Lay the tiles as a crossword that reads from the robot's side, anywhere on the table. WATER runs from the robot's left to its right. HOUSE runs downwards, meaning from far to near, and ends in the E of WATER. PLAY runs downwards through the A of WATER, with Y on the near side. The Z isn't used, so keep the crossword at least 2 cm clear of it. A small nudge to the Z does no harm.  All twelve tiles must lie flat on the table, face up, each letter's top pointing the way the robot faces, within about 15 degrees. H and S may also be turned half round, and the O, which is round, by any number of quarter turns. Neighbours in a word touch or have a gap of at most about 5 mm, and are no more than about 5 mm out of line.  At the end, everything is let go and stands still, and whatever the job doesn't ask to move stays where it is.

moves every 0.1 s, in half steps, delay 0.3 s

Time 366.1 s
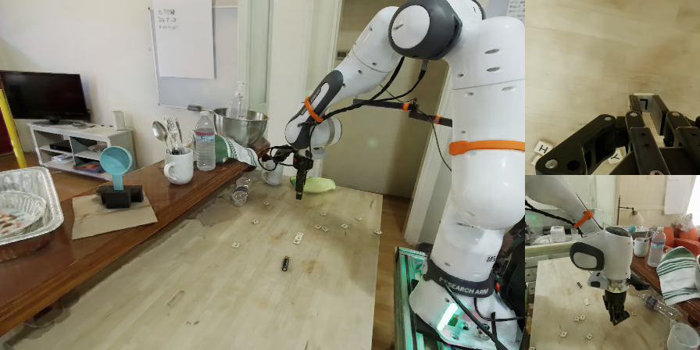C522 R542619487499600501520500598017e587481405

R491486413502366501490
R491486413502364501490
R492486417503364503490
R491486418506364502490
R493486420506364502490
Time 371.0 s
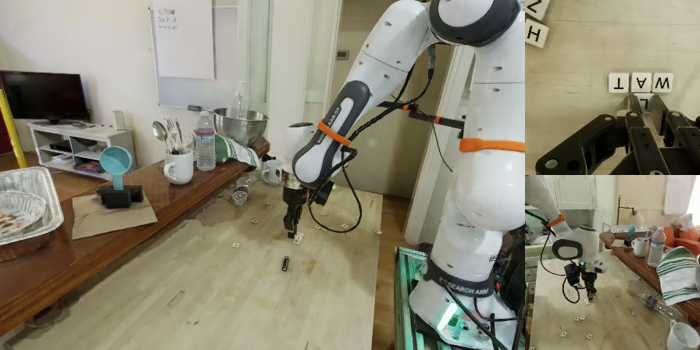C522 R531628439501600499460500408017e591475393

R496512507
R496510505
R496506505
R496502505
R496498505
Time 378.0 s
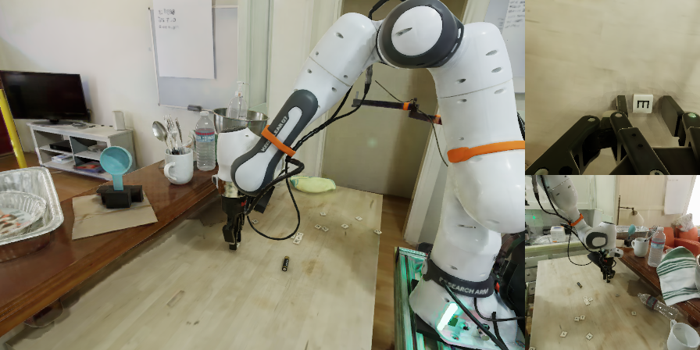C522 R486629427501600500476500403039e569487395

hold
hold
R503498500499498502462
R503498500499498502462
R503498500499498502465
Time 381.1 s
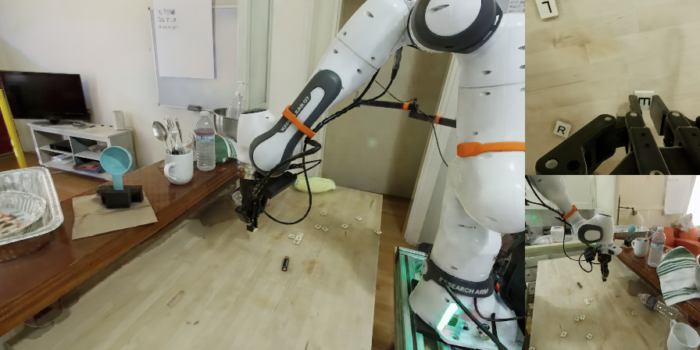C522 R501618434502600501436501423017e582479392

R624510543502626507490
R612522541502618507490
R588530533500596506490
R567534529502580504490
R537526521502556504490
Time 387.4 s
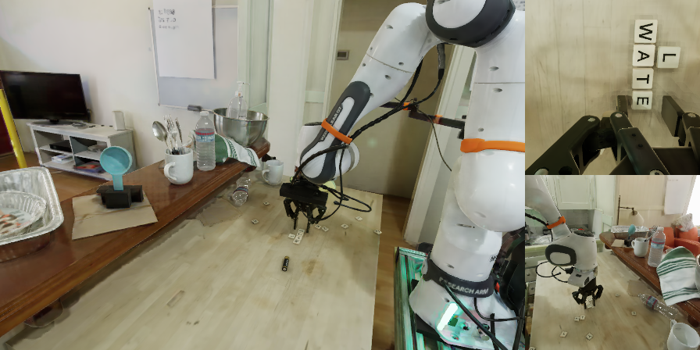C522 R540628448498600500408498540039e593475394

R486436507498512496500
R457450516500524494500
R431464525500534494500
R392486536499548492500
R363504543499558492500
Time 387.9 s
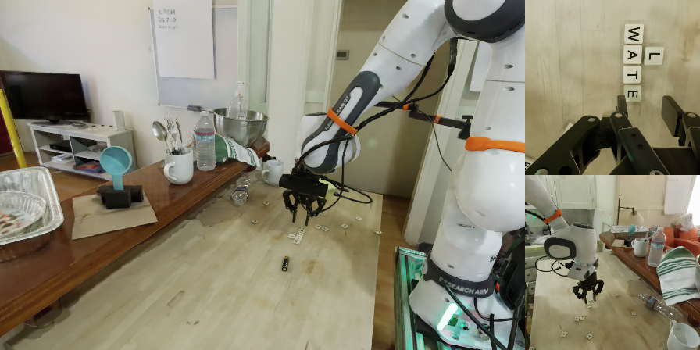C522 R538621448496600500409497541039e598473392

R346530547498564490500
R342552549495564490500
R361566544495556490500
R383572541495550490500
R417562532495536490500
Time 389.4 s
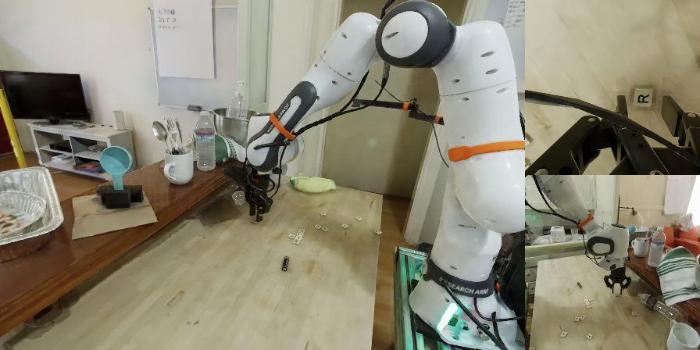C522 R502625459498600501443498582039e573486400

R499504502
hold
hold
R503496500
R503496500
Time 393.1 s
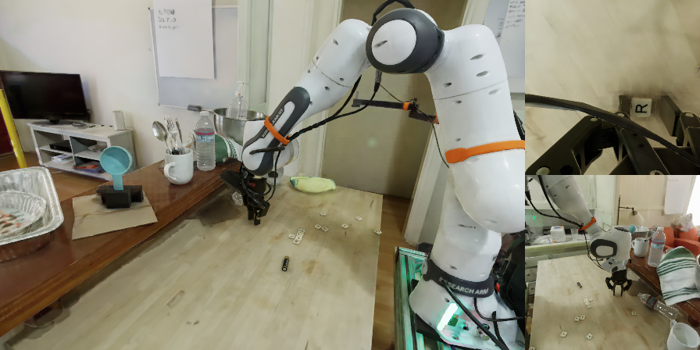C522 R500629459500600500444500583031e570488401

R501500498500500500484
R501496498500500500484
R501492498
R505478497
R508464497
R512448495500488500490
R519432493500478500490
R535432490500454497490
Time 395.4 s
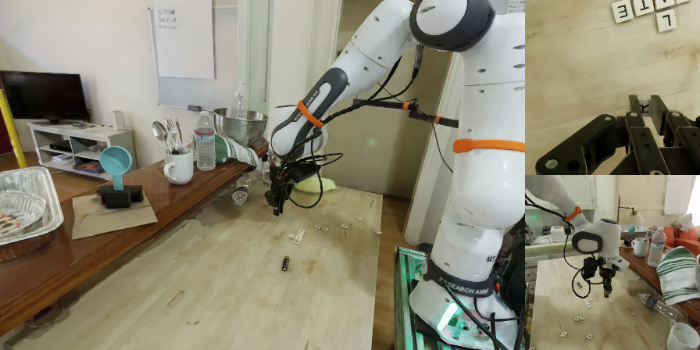C522 R521619457499600497444497417017e588478398

R571490488507356501490
R570494489507356501490
R566506488507364501490
R563518488506372500490
R553528490506394500490
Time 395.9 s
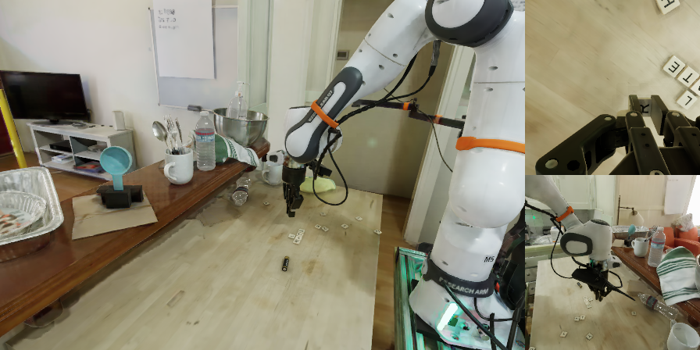C522 R531619455500600497531498405017e594475396

R546534492506410500490
R534528497506438500490
R524524500506458500490
R516516503504476498490
R512510505504486498490
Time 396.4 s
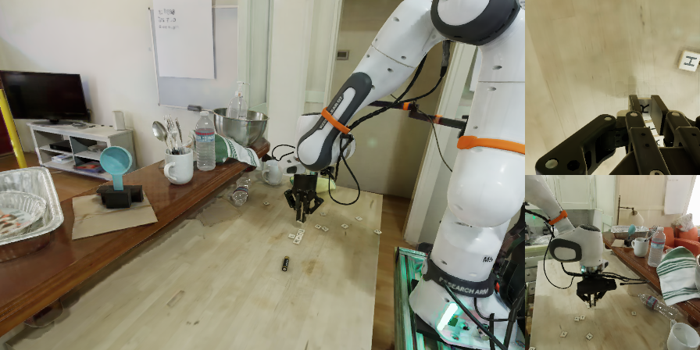C522 R539623453500600498585499448017e596475395

R509504505504492498490
R509502505504494498490
R509500505504496498490
R509500505504496498490
R507502504
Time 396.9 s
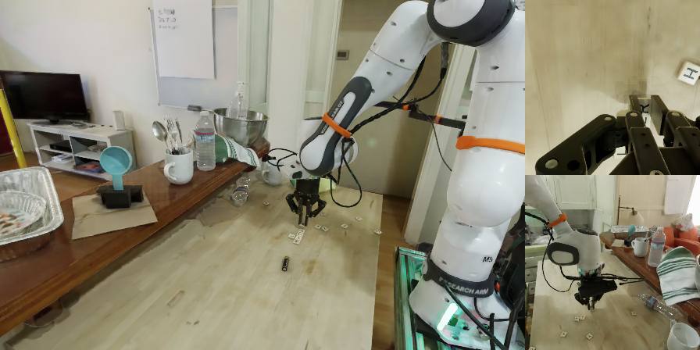C522 R541626452500600499591499459017e595475396

R507500501
R503500500
hold
hold
hold
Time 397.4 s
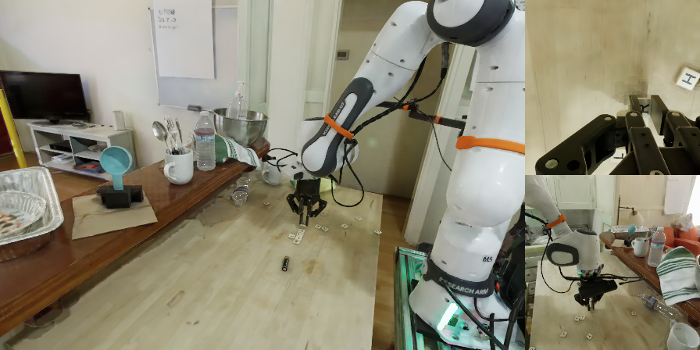C522 R542626453501600500592499461017e595475396

R500504500
R500510500
R500514500
R500516500
R498516499
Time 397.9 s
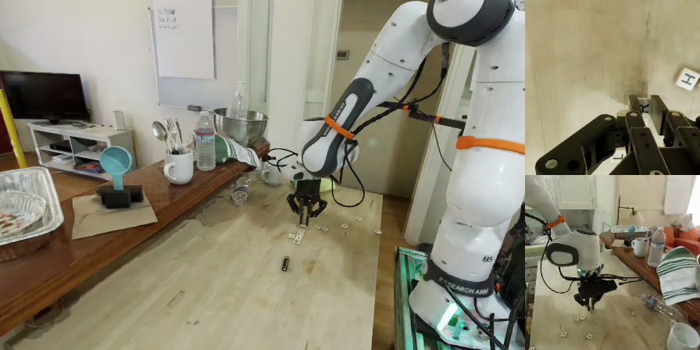C522 R542626453501600500592500461017e595475396

R497514497
R497510495
R495508493
R494506495
R494506495
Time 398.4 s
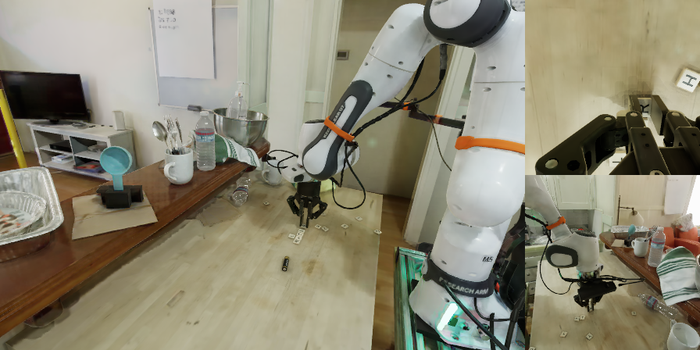C522 R542628453500600501592500460017e595475397

R494506495
R494506495
R494506495
R493504496
R493504496
R494502498
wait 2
R499498504
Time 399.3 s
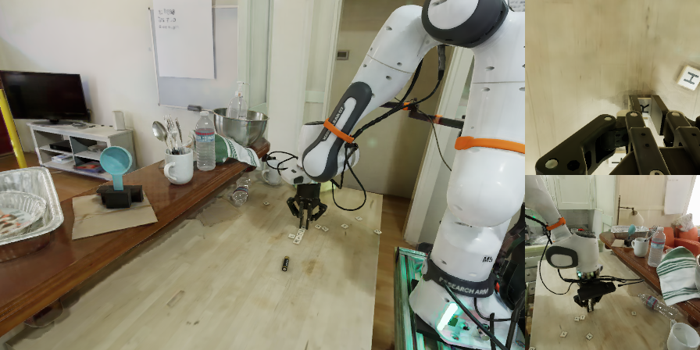C522 R542629452501600500592500460017e594476397

R499498504
R499498504
hold
hold
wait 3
R503500500500500500522
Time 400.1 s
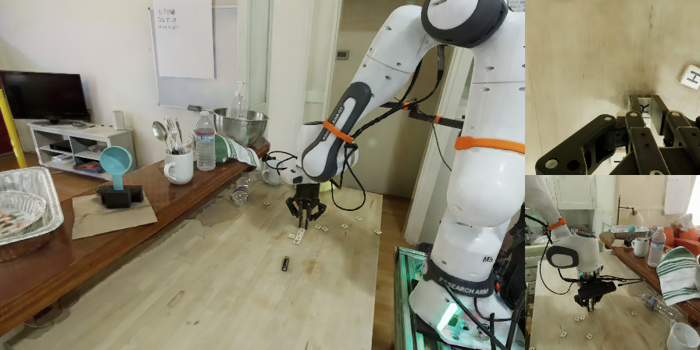C522 R541629452500600501592500460017e594476397

R503500500500500500522
R503498500500500500522
R503496500500500500513
R503492500
R503488500
R503482500
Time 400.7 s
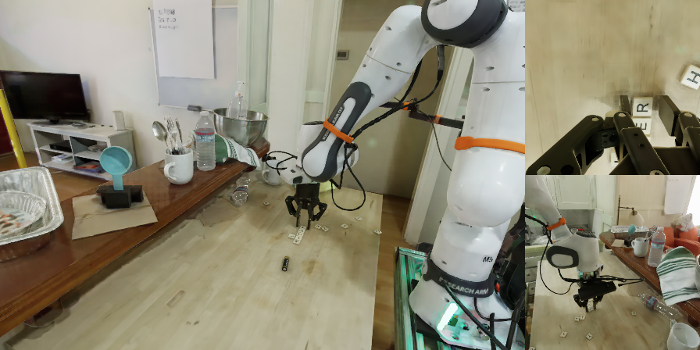C522 R541629452500600501592500460037e594476397

R503478500
R510462498500504500500
R518446497498506499500
R545438499498518499500
R568436501498528499500
R607452502500544500500
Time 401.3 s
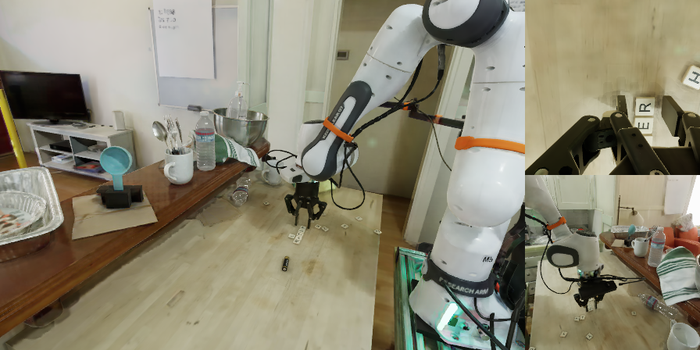C522 R541627453500600501592500460039e595475397

R636470498500556500500
R653496494498562499500
R655512491497564500500
R630524490500556500500
R604528492503546503500
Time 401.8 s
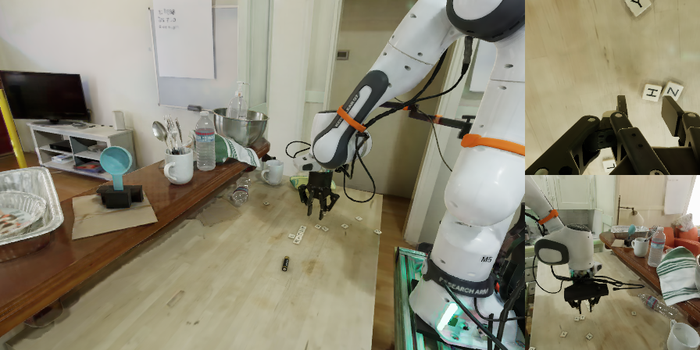C522 R554621457500600501580500439039e603473392

R569524491503532503500
R542518491503520503500
R521510491503510503500
R508506494503506503500
R504504495
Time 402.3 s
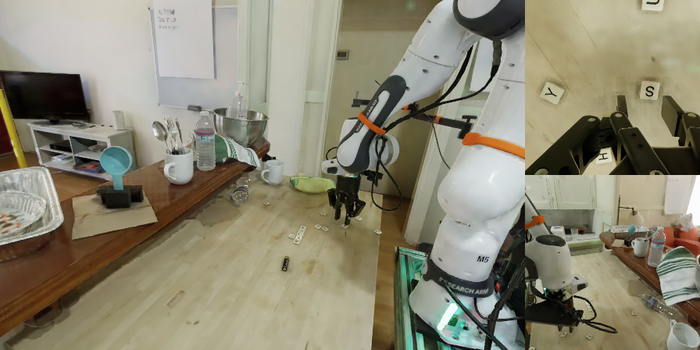C522 R576625457501600499557498418039e609472391

R504502495
R504502495
R504502495
R504502495
R502500494
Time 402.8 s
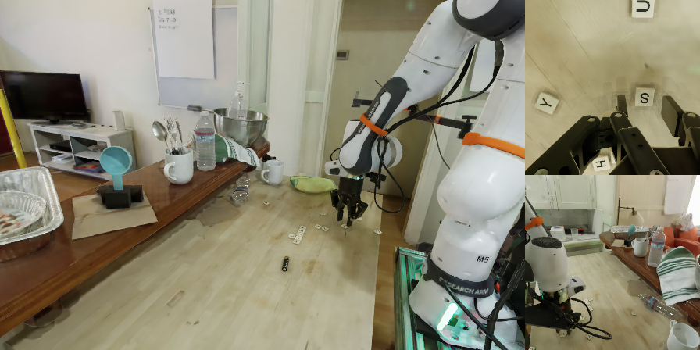C522 R577626457500600499555499416039e609472391

hold
hold
hold
R497496500
R497496500
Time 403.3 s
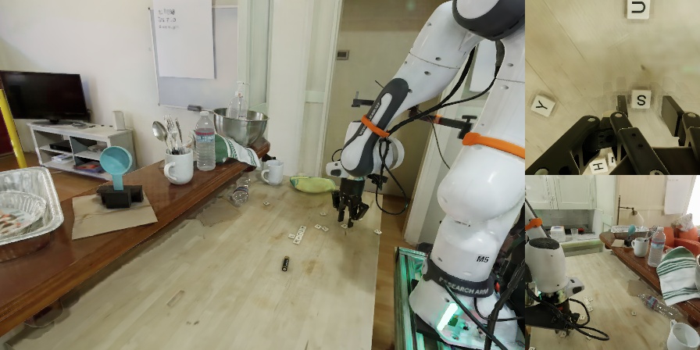C522 R578627456500600500554500416039e609472391

R497496500
hold
hold
hold
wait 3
R500508497
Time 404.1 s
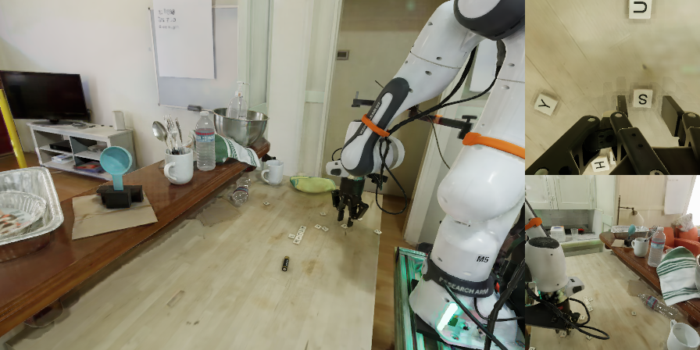C522 R577626456500600500554501416039e609472391

R498514499498500499500
R497516500
R499520502
R497520503
R497522503
R499518504
R498516506
R498514506
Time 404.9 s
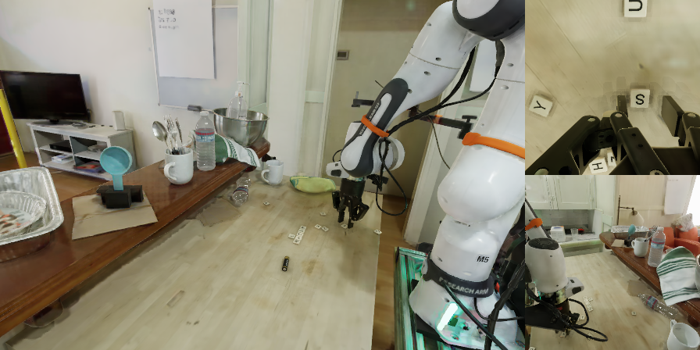C522 R578627456500600500553500415039e609472391

R498512506
R498512506
R499508504
R498504506
R499500507
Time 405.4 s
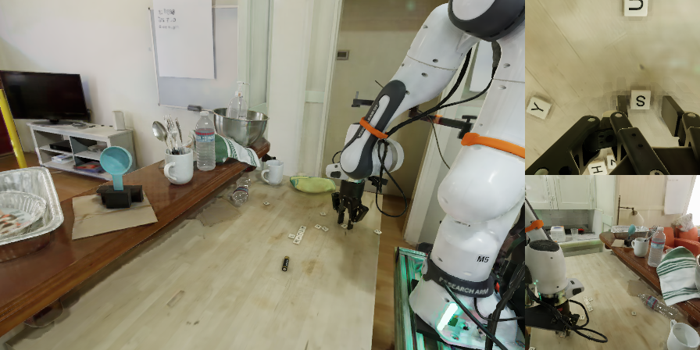C522 R578629455500600500553500415039e608472392

R499498507
R499498504
hold
hold
hold
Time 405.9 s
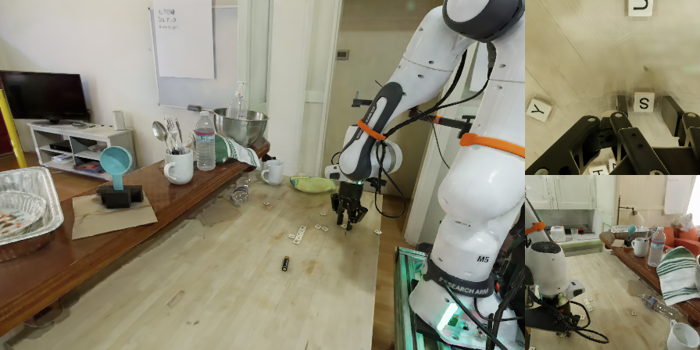C522 R577630456500600500553500415039e607473394

hold
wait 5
R503500497498500499462
R503500497498500499462
R503500497498500499465
R503500497498500499474
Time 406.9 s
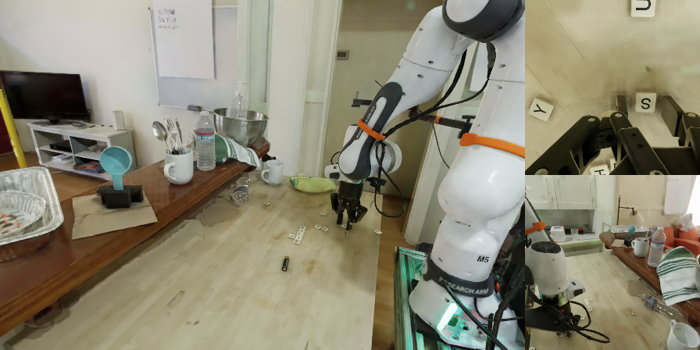C522 R577629456500600500554500416037e606473394

R501500498500500500483
R501500498500500500484
R501500498500500500484
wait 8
R501492498
R501484498
R501464498
R500442500
R483426501503510500490
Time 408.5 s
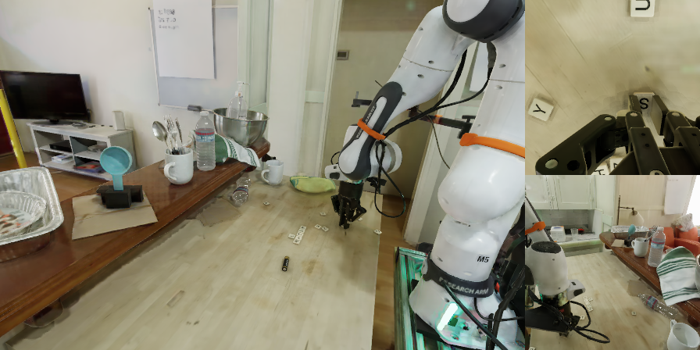C522 R577629456500600500554500416017e607472393

R469418502503520500490
R438430499506542500490
R409448493504558498490
R370474486504580498490
R340492481501596498490
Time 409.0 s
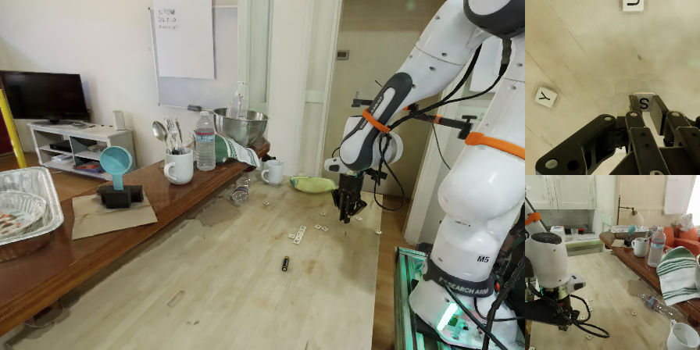C522 R575622455500600498550498413017e611471387

R327516480500602500490
R323536482498602499490
R346552489497590500490
R368562494497578500490
R404554504499556502490
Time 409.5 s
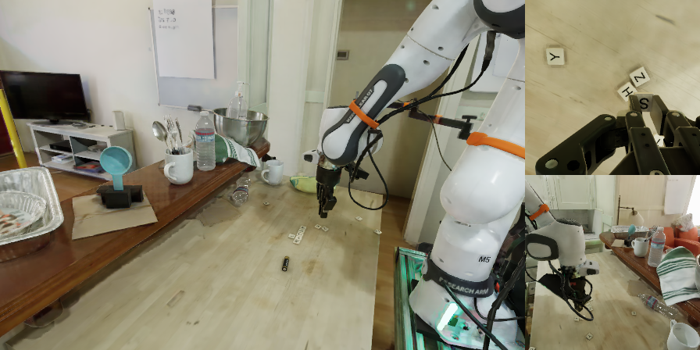C522 R553617451500600501502501400017e607471385

R430544508502538501490
R453528512503524503490
R465514510503514503490
R472504511505508504490
R475500508505506504490
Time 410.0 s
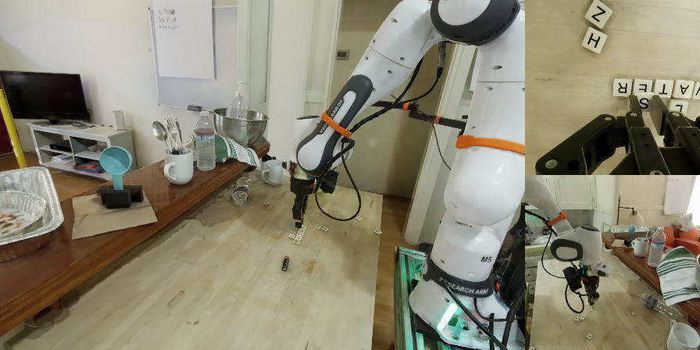C522 R537625449502600498465499406017e595475395

R476500506505506504490
R479500506505504504490
R480502504
R487504502
R493504502
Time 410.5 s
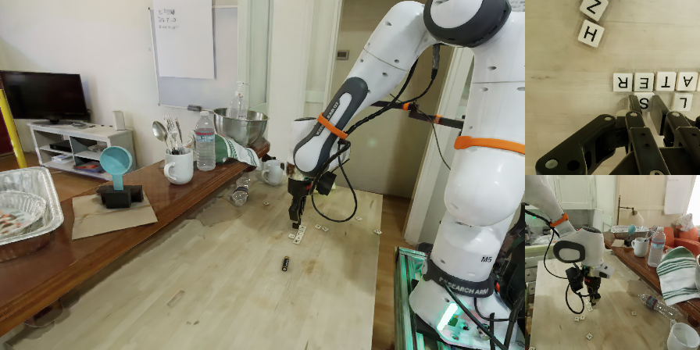C522 R535626450501600498461499408017e593476397

R499504502
hold
hold
hold
hold
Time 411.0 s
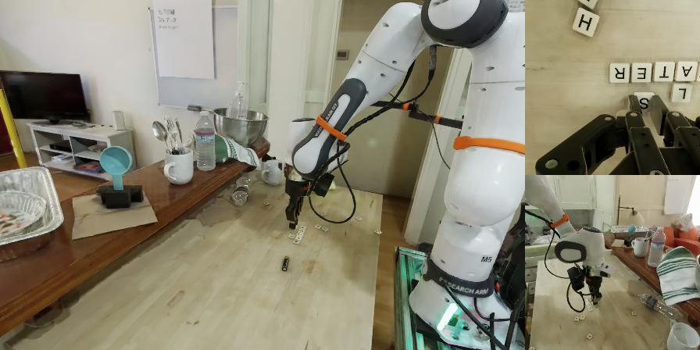C522 R533626450500600499460499408017e592476398

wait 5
R502504501
R502508504
R502512504
R500516503
R504516501
R506514500
R508510499
R508508499
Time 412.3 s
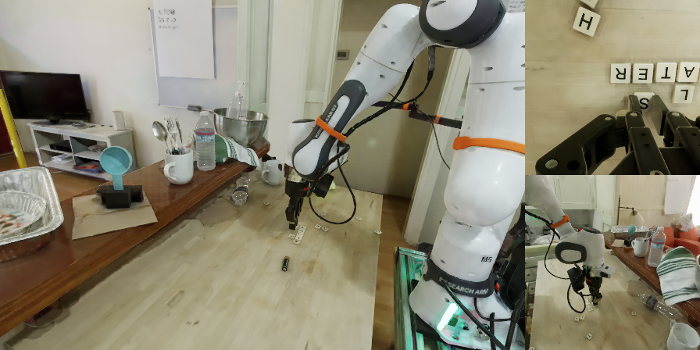C522 R533627450500600500461500408017e592477398

R508506499
R508506499
R508506499
R508506499
R507504498
R507502498
R504500498
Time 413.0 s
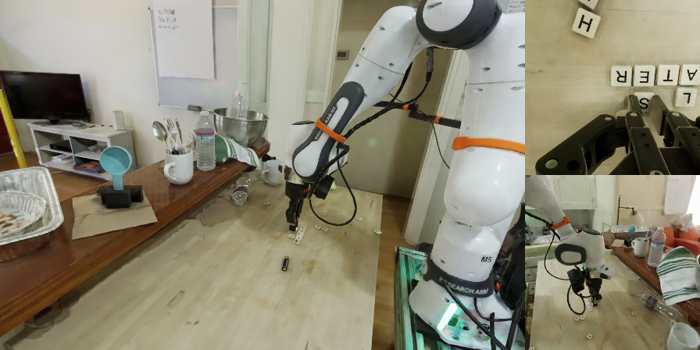C522 R533629450500600499461499408017e591477399

hold
hold
hold
hold
R500498500500500500522
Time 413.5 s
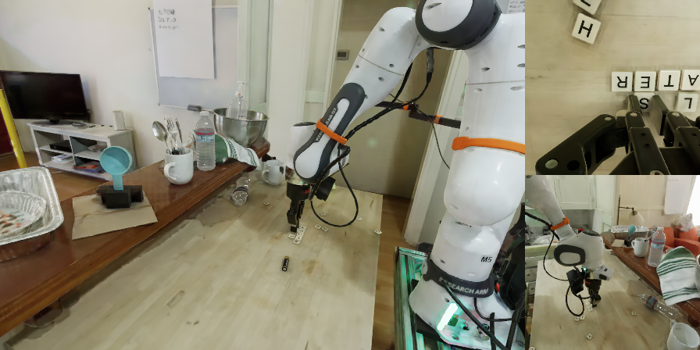C522 R534629450500600499460500408017e591477399

R500498500500500500522
R500496500500500500522
R500494500500500500513
R500490500
R500486500
R498478499
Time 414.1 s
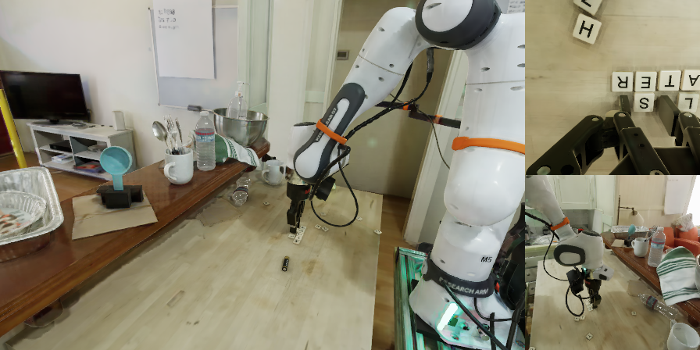C522 R534629450500600499460500408037e591477399

R500472497
R503454497
R505438494
R524430497497506497500
R541428501497510497500
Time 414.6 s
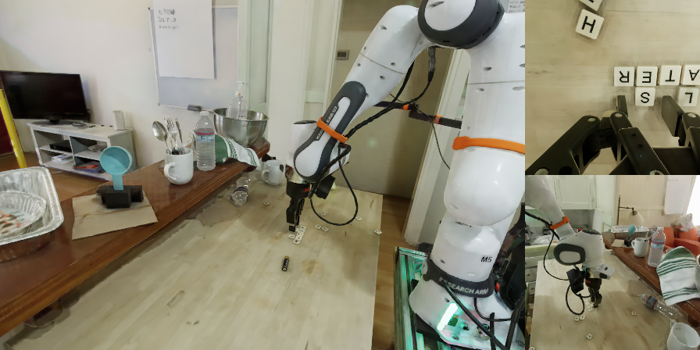C522 R533627451499600501460500408039e592476398

R577446511497520497500
R606464518494528498500
R642480528494538498500
R666488534493544499500
R680494539494548500500
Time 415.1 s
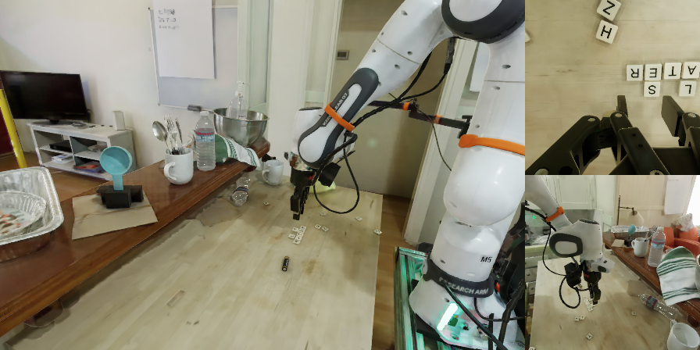C522 R538618454499600502456502410039e599473392

R685498543496550502500
R676512541496546502500
R665526542499542502500
R635540537500534500500
R609550533500528500500
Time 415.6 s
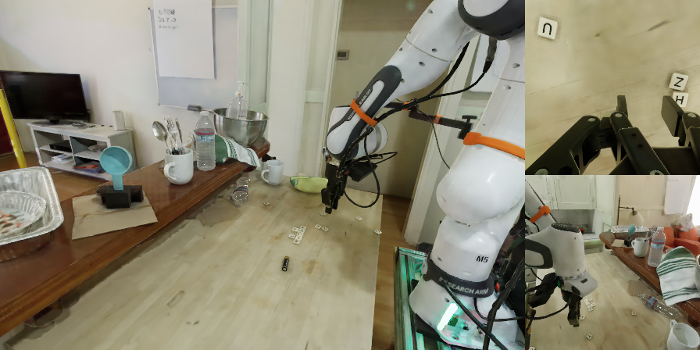C522 R570618463500600500431500427039e609471389

R571548524498518499500
R544544519498510499500
R521530513
R506518511
R501510511
